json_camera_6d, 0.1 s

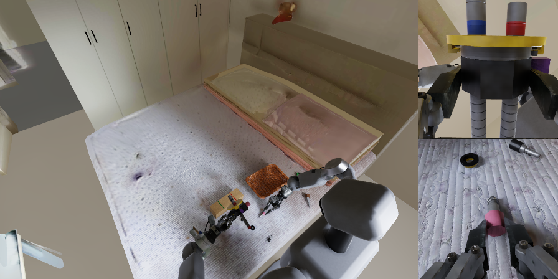R 389 518 1545, -67 73 13, -56 -60 57, 20. L 138 353 1086, 74 -67 9, 4 -9 -99, 64. Camera 1495, 0 -69 -73
{"right": {"position": [0.389, 0.518, 1.545], "rotation": [-0.496, -0.309, -0.811, -0.556, -0.604, 0.570], "gripper": 0.020}, "left": {"position": [0.138, 0.353, 1.086], "rotation": [-0.673, -0.739, 0.038, 0.044, -0.092, -0.995], "gripper": 0.064}}

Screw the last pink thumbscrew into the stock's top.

{"right": {"position": [0.389, 0.519, 1.545], "rotation": [-0.496, -0.309, -0.811, -0.556, -0.604, 0.570], "gripper": 0.001}, "left": {"position": [0.138, 0.354, 1.086], "rotation": [-0.673, -0.738, 0.038, 0.045, -0.092, -0.995], "gripper": 0.045}}
